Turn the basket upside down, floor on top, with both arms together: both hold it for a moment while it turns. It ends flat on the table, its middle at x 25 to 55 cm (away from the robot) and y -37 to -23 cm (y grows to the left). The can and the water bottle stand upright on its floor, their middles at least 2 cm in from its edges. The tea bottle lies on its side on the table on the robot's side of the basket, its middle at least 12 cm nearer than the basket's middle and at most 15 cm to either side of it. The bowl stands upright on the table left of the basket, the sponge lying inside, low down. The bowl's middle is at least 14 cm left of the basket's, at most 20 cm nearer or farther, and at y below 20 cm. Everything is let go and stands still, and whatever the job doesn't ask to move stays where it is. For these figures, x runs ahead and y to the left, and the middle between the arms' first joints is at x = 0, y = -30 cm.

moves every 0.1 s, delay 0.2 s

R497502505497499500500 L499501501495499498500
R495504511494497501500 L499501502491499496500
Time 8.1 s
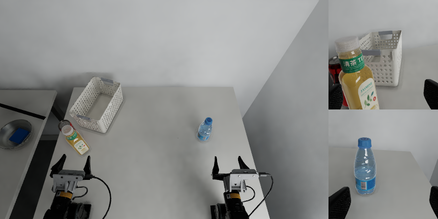C556 R569696324504519598600491497094 L415694325501513599600509497094

R489508522490495502500 L497501504483496492500
R485507532489494502500 L495495506478494489500
R482505541492494503500 L492493508476490488500
R480501547495494504500 L490494509475486489500
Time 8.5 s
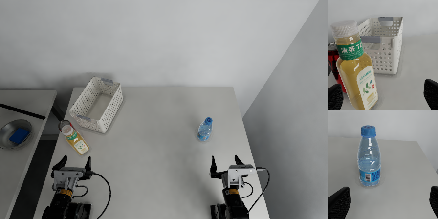C556 R567701328500530595600493502094 L414698325500528596600505499094

R480498547500495505500 L487495509478485491500
R486492533504497503500 L492493507487487495500
R485492531505496503500 L490492508490484500500
R487492528505496502500 L487490510495480504500
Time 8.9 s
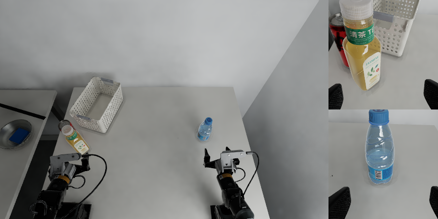C556 R562708340494542590600498508094 L411699327493555583599494512094

R488490528506497503500 L479486513499474508500
R491488519506498501500 L474480517508472512500
R495486513506499501500 L472477517515474516500
R498485509506499500500 L474476515520479517500
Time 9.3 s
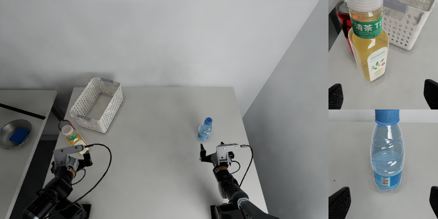C556 R558710346490543590599500511094 L411700329481563575596497528094

R499485507505500500500 L475475513523483518500
R499485507505500500500 L480477510521489516500
R499486507505500500500 L486478510518494514500
R499486507505500500500 L487477508514495512500
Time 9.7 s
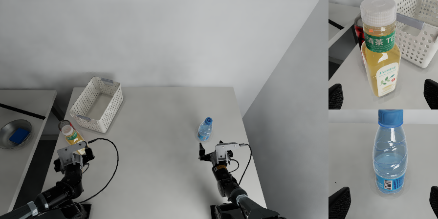C556 R557710347489542590599500512094 L409700333464552578591501542094

R499486507505500500500 L484475506512494511500
R499485507505499500500 L482474504511494510500
R499485507505499500500 L481474503510493510500
R499485507505500500500 L481475502510493510500
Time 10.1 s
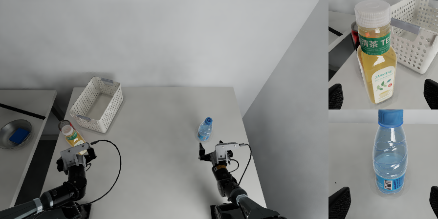C556 R557710347489542590599501511094 L410700335464547581591500541094

R499485506505500500500 L481474502510493510500
R500486506505500500500 L481474502510493510500
R500486506505500500500 L480474503510493510500
R500486506505500500500 L480474503510493510500
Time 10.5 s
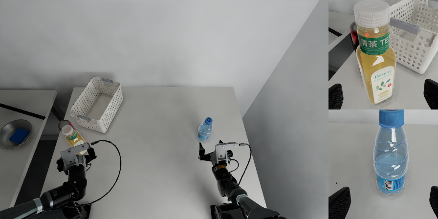C556 R557710347489542590599501512094 L410700335464546581592500540094

R500486506505500500500 L480474502510493510500
R500486506505500500500 L480474502509493510500
R500486506505500500500 L480474502509492510500
R500486506505500500500 L480474502510492510500
R500487506505500500500 L480474502510492510500
R500489504504500500500 L480474502510492510500
R500492502 L480474502509492510500
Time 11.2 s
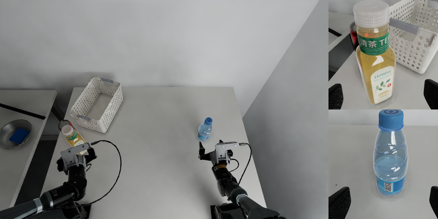C556 R557709348489541591599501511094 L410700335464546581592500540094

R500495501 L480474502509492510500
R500496501 L480474502509493510500
R500496501 L480474503510492510500
R500496501 L480474503510492510500
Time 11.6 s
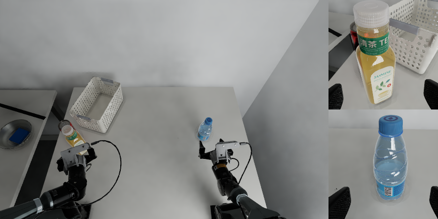C556 R557708349489540591599501511094 L410700335464546581592500540094

R500496501 L480474502509492510500
R500496501 L480474502509493510500
R500496501 L480474502509493510500
R500496501 L480474502510492510500
R500497501 L480474503510492510500
R500498500 L480474502510492510500
L480474502509492510500
L480474502509492510500
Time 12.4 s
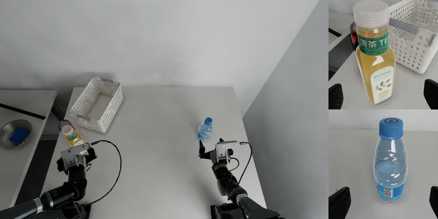C556 R557707349489539592599500512094 L410700335464546581592500540094

L479474502509492510500
L480474503510492510500
L480474502510492510500
L480474502509492510500
L479474502509492510500
R500503509 L485485499504495509500
R500505518 L490495495498497508500
R500509532500501500500 L500512487489502505500
R499512541 L508525481482506503500
R499512541 L516530476478510501500
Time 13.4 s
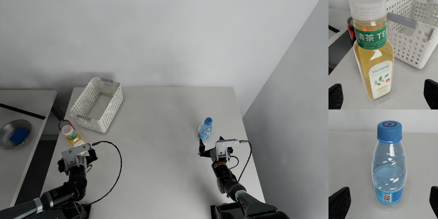C556 R557708353490538592599500511094 L412703333467551579593501538094

R498511538 L521531474477512499500
R497511534 L526527473480514496500
R496510532 L530524473482516493500
R496508527501500500500 L535517475485517489500
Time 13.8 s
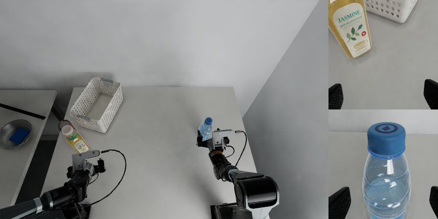C556 R557712366491539592599499510094 L423716324485574566598500522094

R497505523 L540512477487518485500
R498501514 L545503482492518481500
R498499506 L549496487496517477500
R499497502502499500460 L550484499504514475500
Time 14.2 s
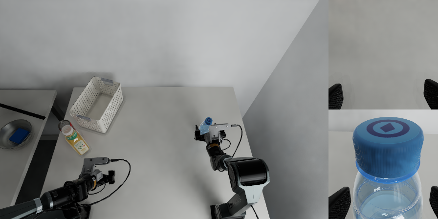C556 R556716374490539591599499511094 L439723315513586550599484501094

R499496501502499500460 L550475509509512472500
R500496500501500501460 L541465525517504475500
R500496500501500501460 L530458539521501476500
R500496500501500501460 L517469531516498485500
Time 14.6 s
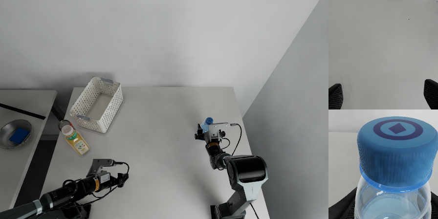C556 R556716376490539592599499511066 L456719314546575548588456484094

R500497500501500500460 L510481517510499493500
R500496500 L505490505506497499500
R500496500 L501483516510493497500
R500496500 L498481520512490498500
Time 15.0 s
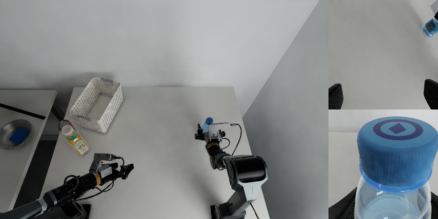C556 R556716376490539592599499511066 L461713321556560557581446477094

R500496500 L493470535520485497500
R499482502503500501490 L479467544523479500500
R499467504504500501490 L466466550526474502500
R502456517504501501490 L456469544523473507500
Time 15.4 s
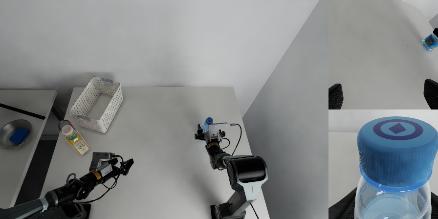C556 R556716375490539592599499511066 L460709328551551569582447479094

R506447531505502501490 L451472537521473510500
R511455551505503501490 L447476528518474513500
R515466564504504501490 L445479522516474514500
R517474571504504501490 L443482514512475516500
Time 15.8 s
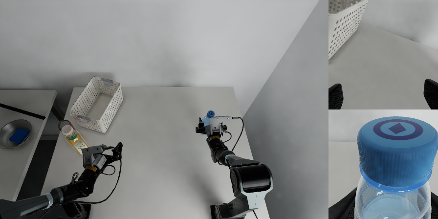C556 R557706382492538592600499509066 L444702342521535591591458495094

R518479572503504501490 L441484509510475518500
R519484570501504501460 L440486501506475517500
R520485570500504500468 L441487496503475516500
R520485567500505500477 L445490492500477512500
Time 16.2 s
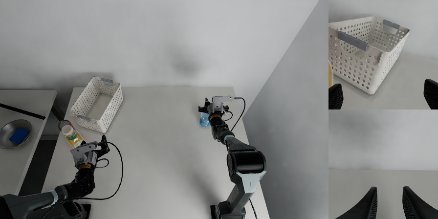C556 R562699407496533594600500504028 L424699347487525596595475520094

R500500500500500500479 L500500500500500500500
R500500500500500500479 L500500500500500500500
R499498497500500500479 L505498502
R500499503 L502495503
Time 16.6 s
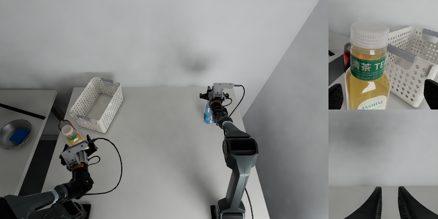C556 R566699422498533594600500502022 L410699345464524590590484540094

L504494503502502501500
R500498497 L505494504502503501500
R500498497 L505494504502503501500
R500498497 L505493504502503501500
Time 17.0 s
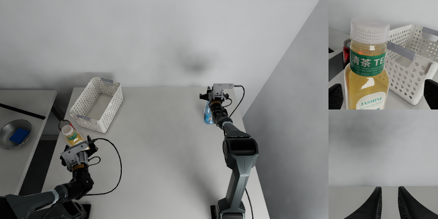C556 R566700423498533594600500502022 L409700344464525590590484541094

R500497497 L506493504502503501500
R500498497 L506493505502503501500
R500498497 L506493505502503501500
R500497497 L507493505503504501500
R500497497 L507493505503504501500
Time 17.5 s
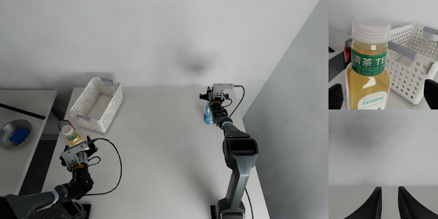C556 R566700423498533594600500502022 L409700344463526589590484541094

R500498497 L507493505503504501500
R500497497 L507492505503504501500
R500498497 L507492505503504501500
R500496494500500501490 L507492505503504501500
R500494490502500501490 L507492505503504501500
R500492486504500501490 L507492505503504501500
R500491481505500501490 L506493505502503501500
R501490477506501501490 L506493504502503500500
R501490475506501501490 L506494504502503500500
R501491473506501501490 L506494504502503500500
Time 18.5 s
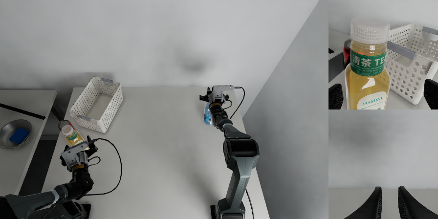C556 R565698420497528596600499503022 L409700344464525590590485541094

R501491472507501501490 L506494504502503500500
R500491471508501501490 L506493504502503500500
R500492471508501500490 L506494504502503500500
R499493472507500500490 L506494504502502500500
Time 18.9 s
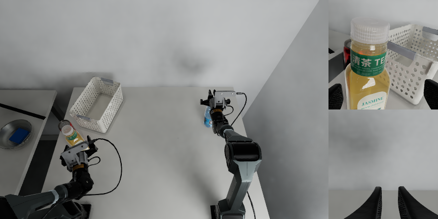C556 R566696413498519598600500502022 L409700344464525590590485541094

R498494473507500500490 L506494504502502500500
R498496475506500500490 L505494504502502500500
R498497476506500501490 L505494504502502500500
R499498479505500501490 L505495504
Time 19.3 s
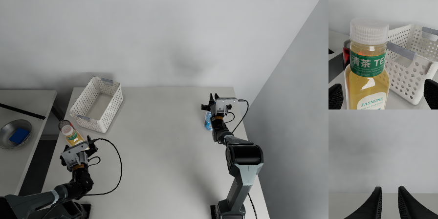C556 R566694406498510600600499502022 L409700344464525590590485540094

R498499481504500501490 L505494504
R498500486 L505494504
R498501491 L505495504
R498501494 L505494504
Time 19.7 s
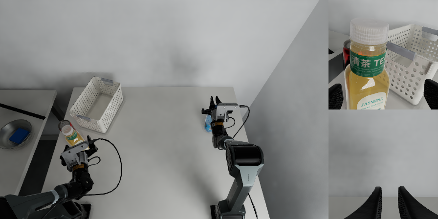C556 R566693401498502600600499502022 L409700344464525590590485540094

R498501495 L505494504
R498501495 L505494504
R498501495 L505494504
R498501495 L505495504
R499502496 L504495503
